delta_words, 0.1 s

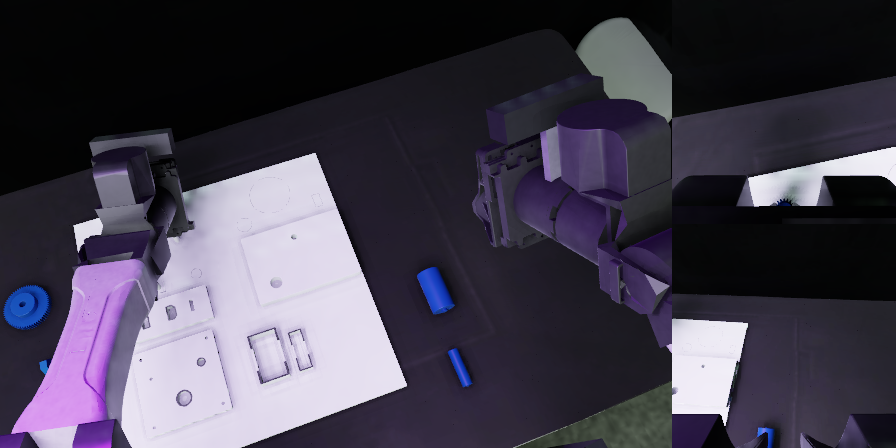R 165 531 270, -31 65 70, 92 0 40, 28. L -243 722 361, -10 65 75, 99 0 14, 12. Camera 761, -1 91 42, 100 1 0

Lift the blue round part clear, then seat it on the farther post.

R tipaway 0 L down 8 near 1 tipaway 0 close 12
